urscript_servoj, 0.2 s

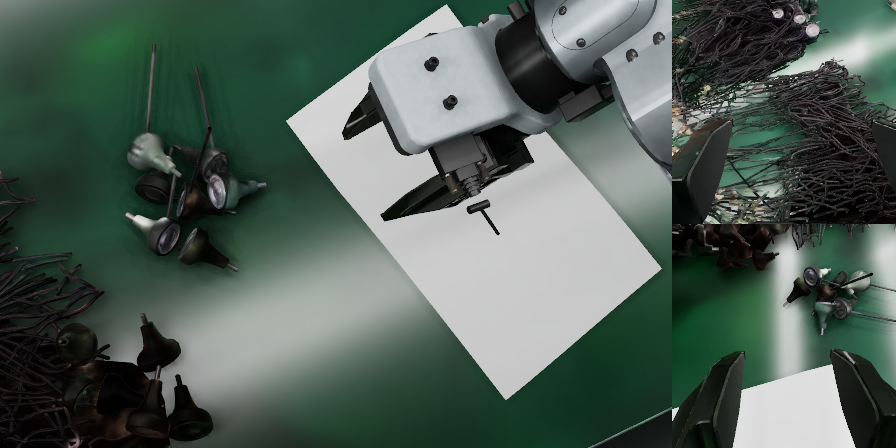R joints -42 -51 14 1 14 17 91, 252 -112 125, -12 74 -66, 99 10 -7, 46. L joints -5 49 55 -42 1 85 -83, 221 288 191, 77 -29 -57, -34 -94 2, 82. Camera 150 -43 717, 13 -6 -99, -30 -95 2
servoj([-0.7265, -0.8930, 0.2389, 0.0110, 0.2494, 0.3041, 1.5887]) # right
rq_move(111) # right
servoj([-0.0940, 0.8476, 0.9623, -0.7375, 0.0214, 1.4834, -1.4554]) # left
rq_move(0) # left

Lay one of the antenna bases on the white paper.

servoj([-0.9212, -0.8910, 0.4914, 0.1366, 0.2643, 0.1735, 1.6028]) # right
rq_move(114) # right
